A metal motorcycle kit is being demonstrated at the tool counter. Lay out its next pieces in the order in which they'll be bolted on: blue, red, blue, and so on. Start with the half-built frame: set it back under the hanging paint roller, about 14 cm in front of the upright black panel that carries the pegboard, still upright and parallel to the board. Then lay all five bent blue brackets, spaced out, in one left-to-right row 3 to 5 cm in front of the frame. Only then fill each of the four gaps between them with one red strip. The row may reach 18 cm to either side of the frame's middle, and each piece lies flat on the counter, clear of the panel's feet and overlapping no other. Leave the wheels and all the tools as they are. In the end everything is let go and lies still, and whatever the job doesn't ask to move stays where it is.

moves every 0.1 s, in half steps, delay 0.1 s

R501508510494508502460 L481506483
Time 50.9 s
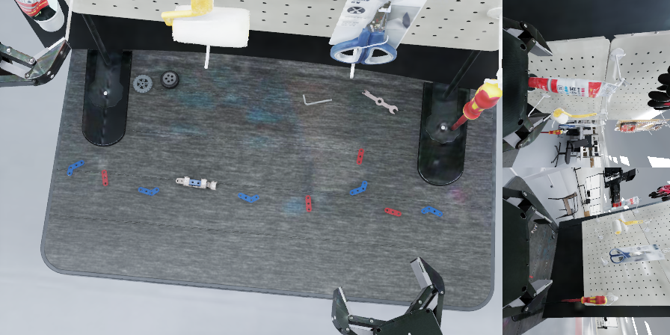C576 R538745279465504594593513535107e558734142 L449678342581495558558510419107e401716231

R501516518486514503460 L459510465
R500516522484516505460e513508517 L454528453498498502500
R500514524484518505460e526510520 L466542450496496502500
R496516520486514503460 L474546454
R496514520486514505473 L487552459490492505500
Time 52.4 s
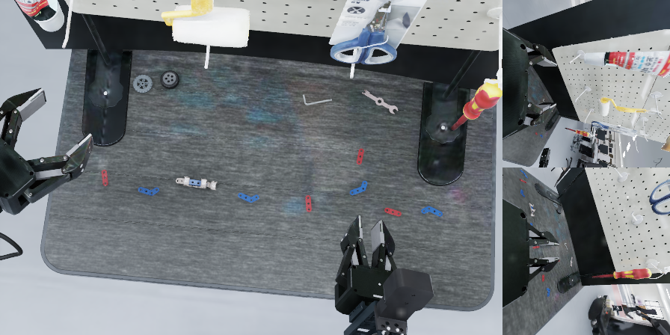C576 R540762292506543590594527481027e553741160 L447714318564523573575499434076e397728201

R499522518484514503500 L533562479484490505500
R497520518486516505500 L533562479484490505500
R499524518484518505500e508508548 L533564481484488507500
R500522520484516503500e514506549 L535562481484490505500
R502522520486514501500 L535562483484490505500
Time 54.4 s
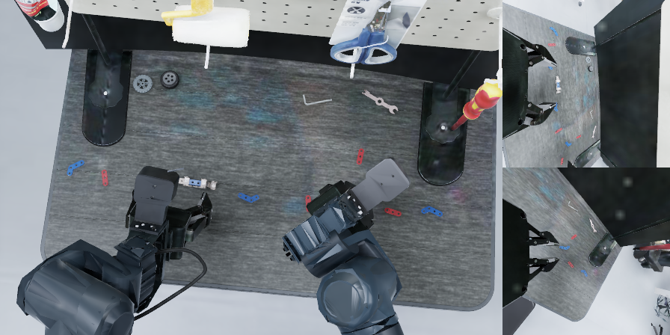C576 R541789306536587535558509419027e554738208 L472780309517575564597497478076e432741204

R501510508494508500500 L510530503492496503500
R498512506492508503500e511484533 L508530505492494503500
R501510508492508501500e513482533 L506530504492494503500e494494521
R507508510494506498500 L506524504494496502500e484492521
R502506506496504500500 L496520504496498504500
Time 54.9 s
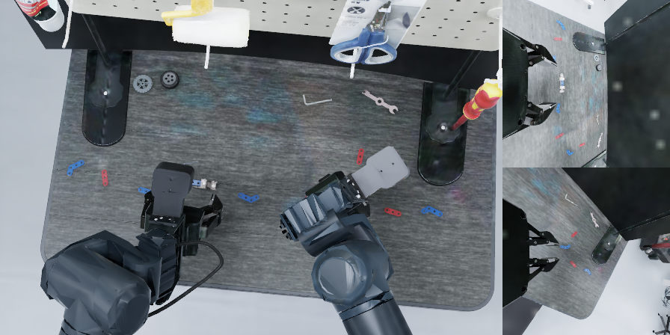C576 R541792308537589526551504414027e555734215 L474789310512579560599498483076e434741208

R500506504496504500500 L502516504496498502500
R500504504496504500500e514488521 L504514502
R500504504496504502500e520486523 L506512504498498502500e487494515
R508502505498504498500 L504514502496496502500e483492517
R504504504 L496514502
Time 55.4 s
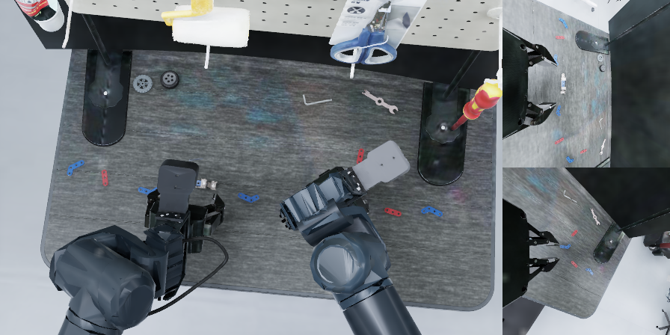C576 R541794309536591521548501412027e556732220 L475793310509581558599499486076e433740210

L500506502
Re509494509
Re509494507
R504496504
hold
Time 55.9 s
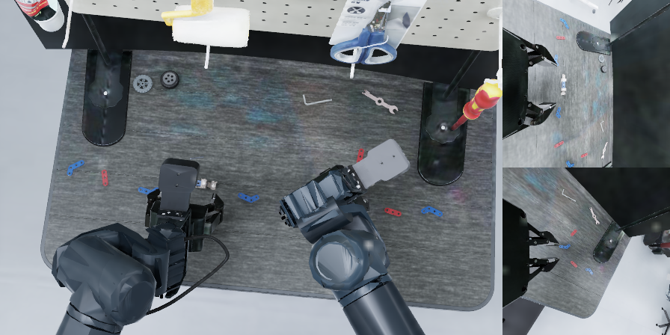C576 R541794309537591521547501412027e557731221 L475794310508582557599500487076e432739212

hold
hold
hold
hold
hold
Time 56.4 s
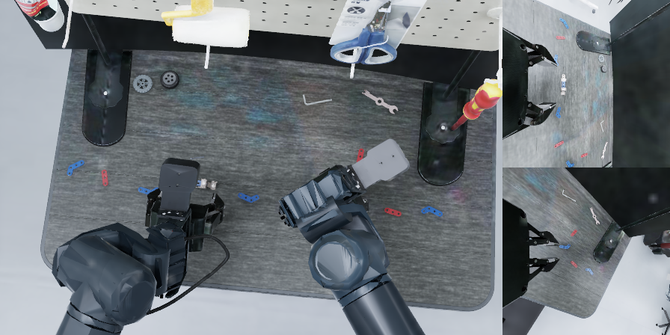C576 R541794309537591520547501412027e557731221 L475794310508582557599500486076e431739212

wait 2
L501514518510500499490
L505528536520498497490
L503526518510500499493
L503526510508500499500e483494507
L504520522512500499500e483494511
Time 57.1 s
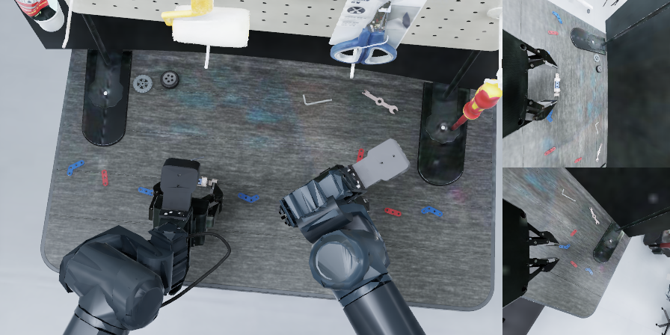C576 R541794309537591520547501412027e557731221 L476797316509575565599499487067e430739212

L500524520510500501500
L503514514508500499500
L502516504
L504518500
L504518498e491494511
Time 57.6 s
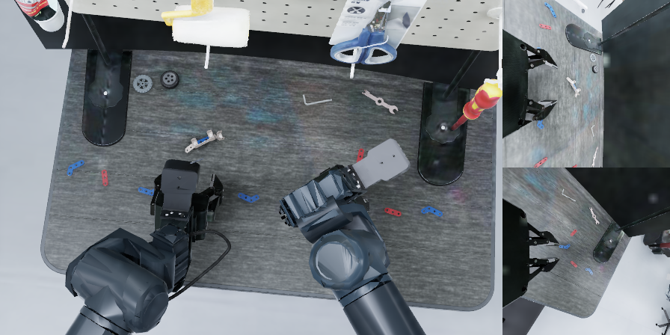C576 R541794309537591520547501412027e557731221 L475802320509570570599500488067e429738213

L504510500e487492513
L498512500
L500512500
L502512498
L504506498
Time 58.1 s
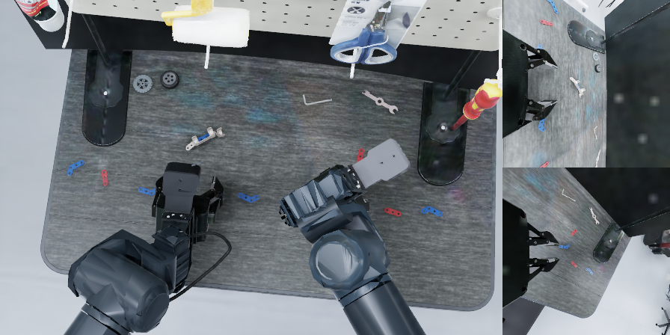C576 R541794309537591520547501412027e557731221 L475805320509571570599500488067e427738215

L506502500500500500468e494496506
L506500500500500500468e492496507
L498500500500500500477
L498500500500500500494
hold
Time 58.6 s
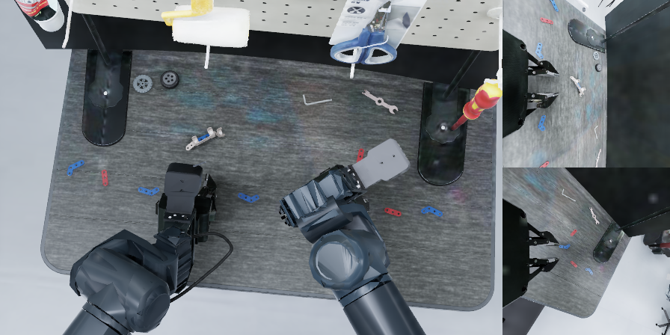C576 R541794309537591520547501412027e557731221 L476805320509570570599500488036e427737216

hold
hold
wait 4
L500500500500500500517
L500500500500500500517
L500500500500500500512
